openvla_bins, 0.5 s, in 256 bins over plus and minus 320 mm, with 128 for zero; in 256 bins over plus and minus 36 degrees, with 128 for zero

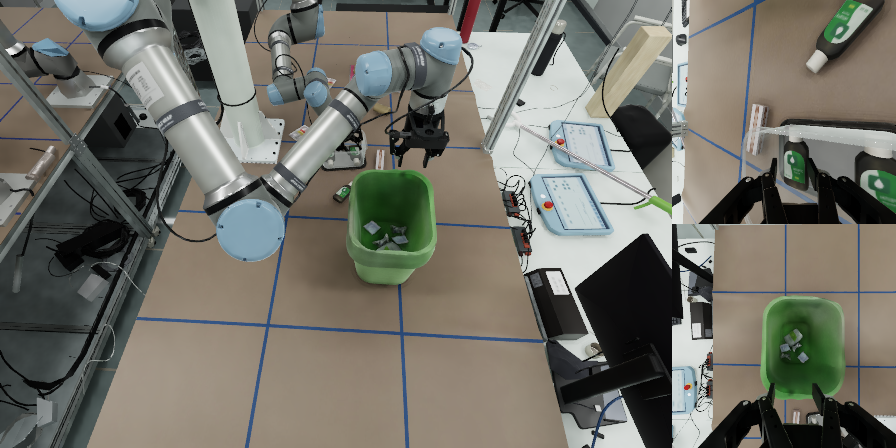R 197 -157 892, 1 57 82, -100 -5 4, 61. L 73 -300 1392, 47 47 74, -88 33 35, 49. Camera 1021, -1 -57 -82

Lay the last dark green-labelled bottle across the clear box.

128 128 128 128 128 128 175 128 122 120 128 128 128 143
